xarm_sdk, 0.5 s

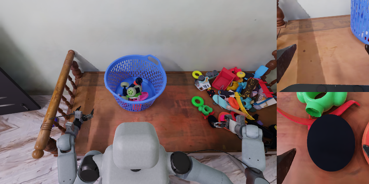R 334 -642 52, 55 22 -80, 13 -98 -17, 101. L 422 354 150, 94 -21 -27, -21 -98 0, 101. Camera -100 9 1152, 55 -3 -84, -2 -100 3
right.set_servo_cartesian([333.8, -642.1, 51.9, -168.1, -34.8, 0.9])
right.set_gripper_position(849)
left.set_servo_cartesian([421.8, 354.2, 149.8, -179.7, -74.5, -12.7])
left.set_gripper_position(850)

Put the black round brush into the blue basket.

right.set_servo_cartesian([349.7, -637.8, 32.0, -168.0, -34.8, 1.2])
right.set_gripper_position(848)
